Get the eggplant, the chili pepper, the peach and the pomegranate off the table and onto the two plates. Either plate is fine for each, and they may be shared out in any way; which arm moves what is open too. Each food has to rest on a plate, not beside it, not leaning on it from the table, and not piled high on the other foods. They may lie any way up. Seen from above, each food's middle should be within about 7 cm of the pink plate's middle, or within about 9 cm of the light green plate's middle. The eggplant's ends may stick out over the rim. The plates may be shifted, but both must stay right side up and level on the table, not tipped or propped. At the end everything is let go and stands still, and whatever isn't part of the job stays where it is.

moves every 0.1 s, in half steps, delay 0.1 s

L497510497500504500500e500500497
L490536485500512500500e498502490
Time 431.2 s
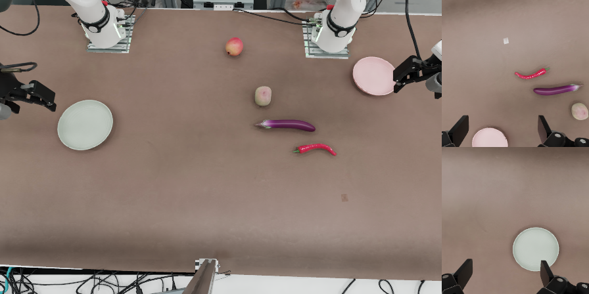C571 R385651325504600500400504498089e370593443 L615641330504600496403505523088e625589448

L476578470501528501500e496504480
L460628458501544501500e495508468
L444676454504558501500e491512456
L433714460506570503500e487516447
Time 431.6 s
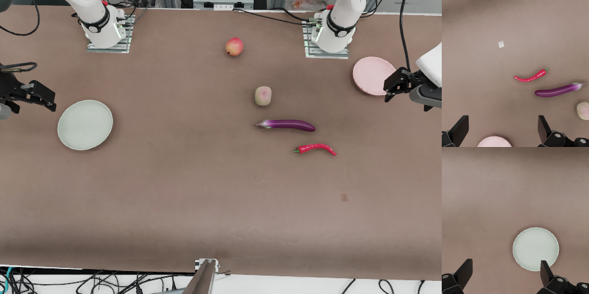C571 R385651325504600500400504498089e370593443 L612655325503600496408504539088e624590444

L425738474506578503500e484518444
L426748494506584503500e478520444
L430748517504584501500e475522447
L438736538503584503500e473522453
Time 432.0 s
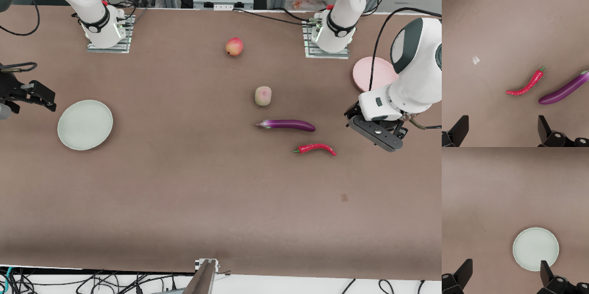C571 R385651325504600500400504498089e370593443 L600692321501600499431501573088e622593435

L448716556503580503500e473520459
L460690567501574501500e475520466
L470656568501564501500e478516474
L481616559501552501500e481512482
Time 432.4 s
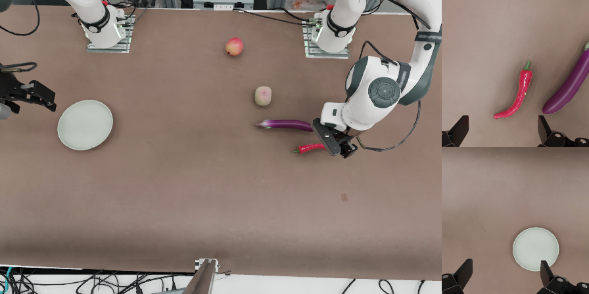C571 R385651325504600500400504498089e370593443 L593722328500600501460499592088e618597428

L489572541499536501500e486506492
L497532521499522501500e493500502
L499506510497512500500
L500494503499506501500
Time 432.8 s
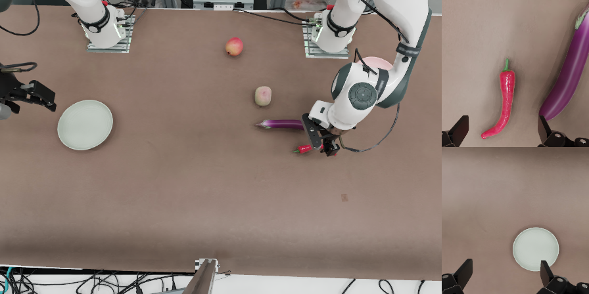C571 R385651325504600500400504498089e370593443 L591735334500600502477498597088e616599425

L500492503
L500492503
L500492503
L500492503
L500492503
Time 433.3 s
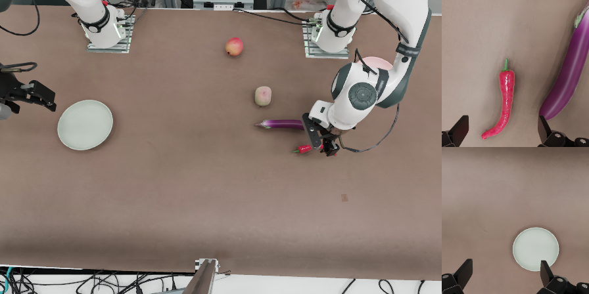C571 R385651325504600500400504498089e370593443 L591735334500600502478498598088e616599425

L499492501
L497492503
L496494504
L497494506
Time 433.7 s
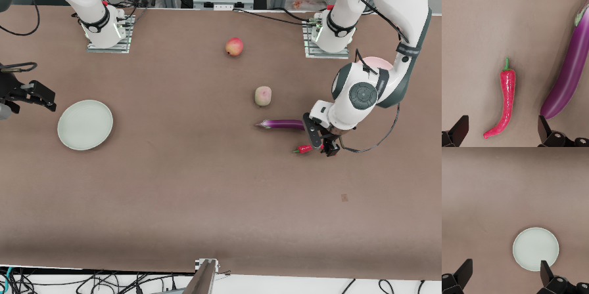C571 R385651325504600500400504498089e370593443 L592735334500600501479499598088e616599425

L497496506
L497496506
L504522504499500501463
L511550502499500501463
L511572502499498501464
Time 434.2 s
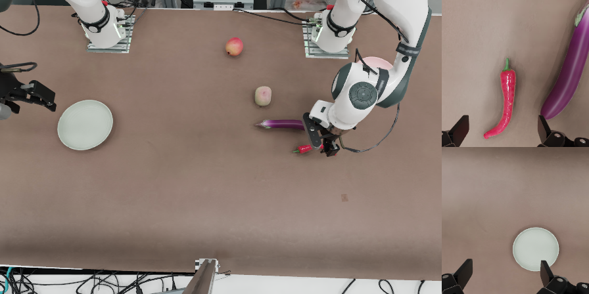C571 R385651325504600500400504498089e370593443 L592736334500600500479500598071e616599424

L509584503501498501481
L503580500
L499570499
L498556496
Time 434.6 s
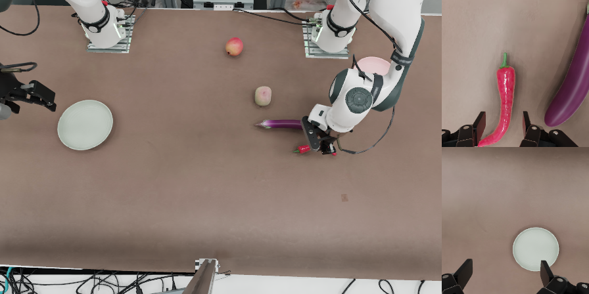C571 R385651325504600500400504498089e370593443 L594745335500600500479500598051e615602421

L498544496
L497534494
L497530494
L497528494
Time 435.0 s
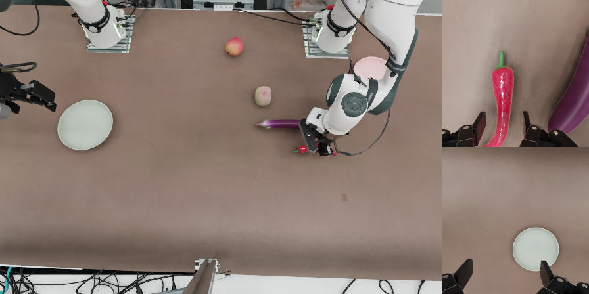C571 R385651325504600500400504498089e370593443 L594751335500600501479499598051e614604417

L497528494
L497526494
L497524494
L497522494
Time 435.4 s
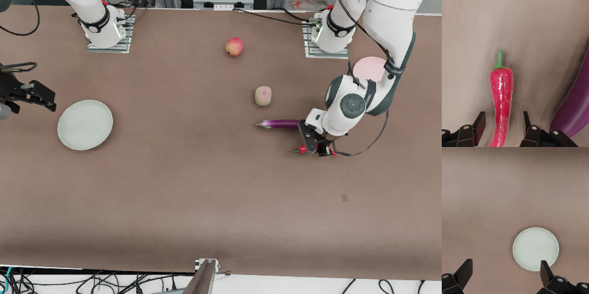C571 R385651325504600500400504498089e370593443 L594754335500600501479499598051e613605416

L495518493
L495514493
L495512493
L495512493
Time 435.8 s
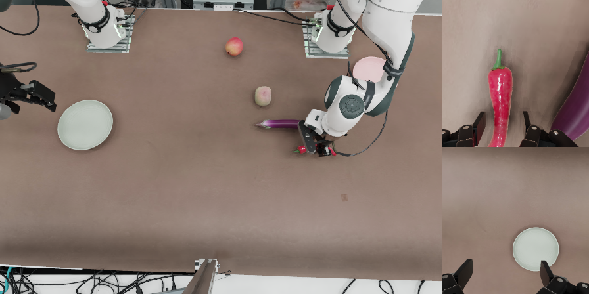C571 R385651325504600500400504498089e370593443 L594755336500600501479499598051e613606415

L495512493
L495512493
L495512493
L495512493
L495510493
L495508493
L497504494
L498500496
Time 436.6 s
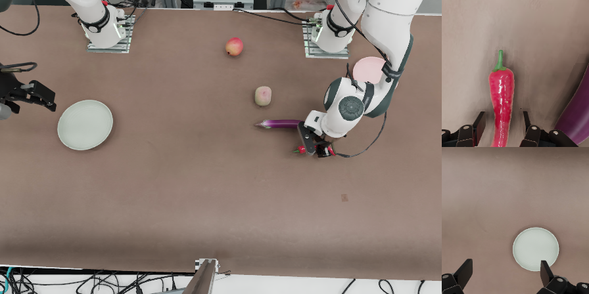C571 R385651325504600500400504498089e370593443 L594756335500600501478499598051e613607414

hold
hold
hold
hold
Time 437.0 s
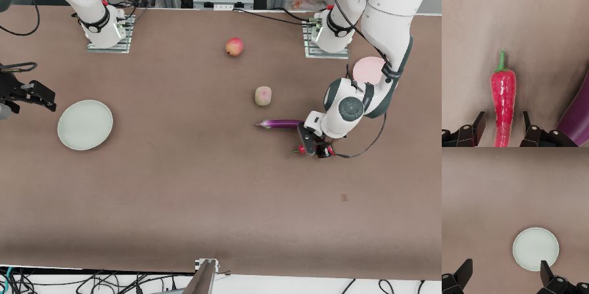C571 R385651325504600500400504498089e370593443 L594756334499600501478499598051e613607414

hold
L499500501500500500460
L499500501500500500460
L499500501500500500460
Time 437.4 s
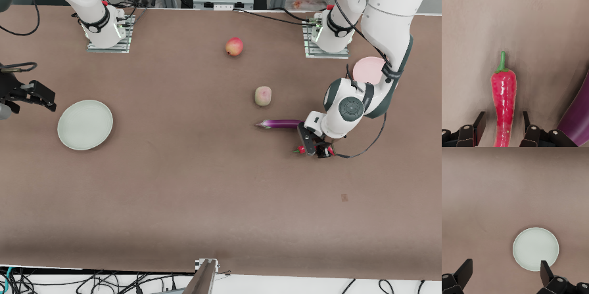C571 R385651325504600500400504498089e370593443 L593756334499600501478499598042e613607414

L500500503500500500465
L500500503500500500481
L500500503500500500483
L500484503500500500483
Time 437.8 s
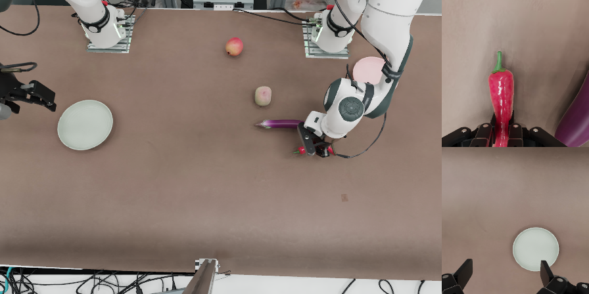C571 R385651325504600500400504498089e370593443 L593756334499600500478499598016e613606415

L500468503500500500483
L500440503
L500412506
L502420507
L502438510
L503464514
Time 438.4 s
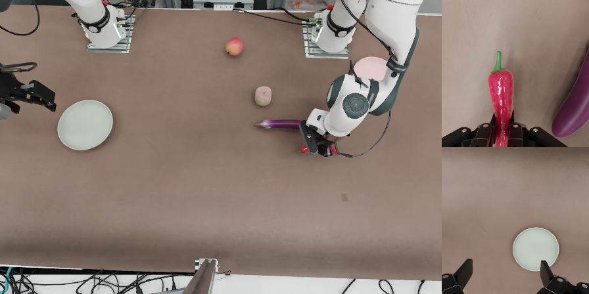C571 R385651325504600500400504498089e370593443 L593748333499600500478500598016e614604417

L503484517
L505494518
L505494518
L503494517
L503494517
L503494517
L503494517
L503494517
L502492515
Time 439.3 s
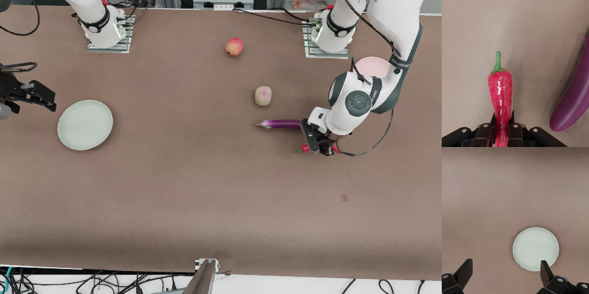C571 R385651325504600500400504498089e370593443 L593746333499600500478500598016e614603419

L502492513
L503490508
L503490506
L502492504
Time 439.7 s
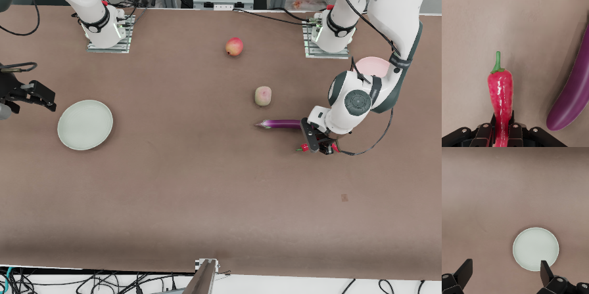C571 R385651325504600500400504498089e370593443 L593746334499600501478499598016e615602420

L502492504
L502492504
L502492504
L502492504
L502492504
L502494504
L503496503
hold
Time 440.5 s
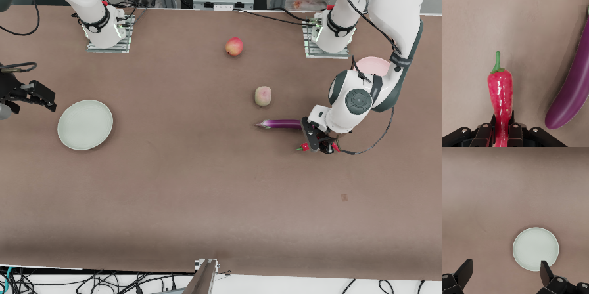C571 R385651325504600500400504498089e370593443 L593745335499600501478499598016e615602421

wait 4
L512486514500498500490
L525470532501496501490
L545446555503492503490
L559426574504486504490
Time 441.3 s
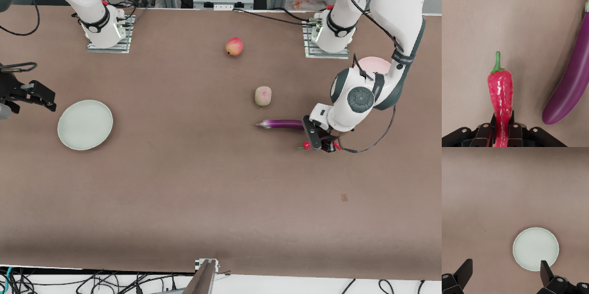C571 R385651325504600500400504498089e370593443 L596743337499600502477498597016e617599425

L573408592506482505490
L579398603506478505490
L582396609506474505490
L581396610507472507490
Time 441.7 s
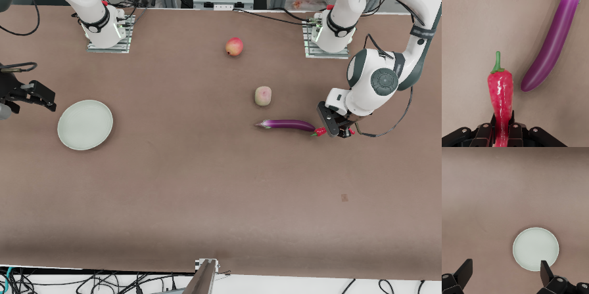C571 R385651325504600500400504498089e370593443 L607730350497600506467493594016e623592439

L570412598505474507490
L560428583505476507490
L552446573503478506490
L549456567504478504490
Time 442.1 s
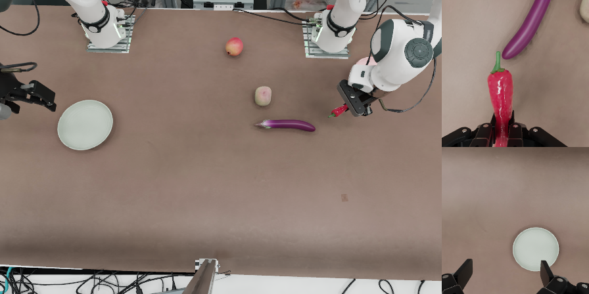C571 R385651325504600500400504498089e370593443 L618718365493599510457488590016e628588458

L549466565504478504490
L550468563504476504490
L552474565504476504490
L555478564506474503490
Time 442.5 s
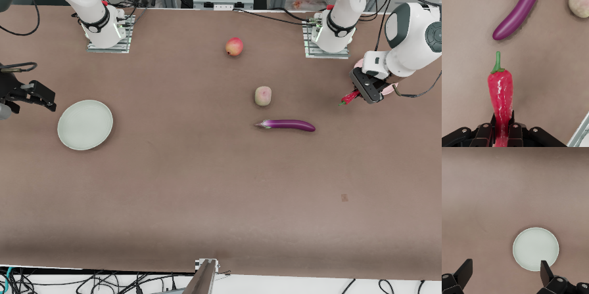C571 R385651325504600500400504498089e370593443 L624715374490599513451484586016e630587468

L555484564504474501490
L558488564504476501490
L558494564504476498490
L562500566504478498490
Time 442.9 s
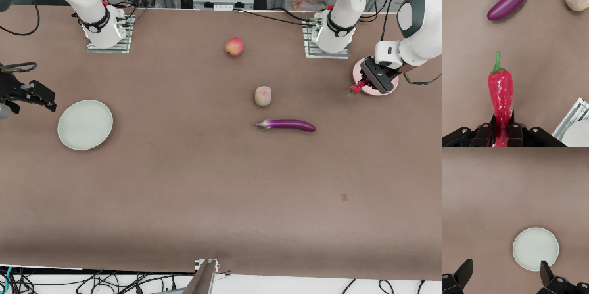C571 R385651325504600500400504498089e370593443 L632713386485597516442478578016e631588478

L565506566504478496490
L569510564505480494490
L569516564505480494490
L569518564505480494490
